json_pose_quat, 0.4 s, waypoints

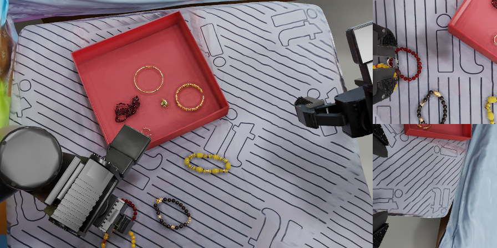R 410 -248 173, 58 1 -82, 15 -98 9, 82. L 283 160 33, -1 0 -100, -66 -75 1, 17. Camera 160 40 869, 31 -6 -95, -18 -98 0
{"right": {"position": [0.410, -0.248, 0.173], "rotation": [0.023, 0.949, 0.085, 0.301], "gripper": 0.082}, "left": {"position": [0.283, 0.160, 0.033], "rotation": [0.001, 0.936, -0.351, -0.007], "gripper": 0.017}}

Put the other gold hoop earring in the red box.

{"right": {"position": [0.410, -0.249, 0.173]}, "left": {"position": [0.297, 0.155, 0.075], "rotation": [0.001, 0.937, -0.350, -0.003], "gripper": 0.011}}
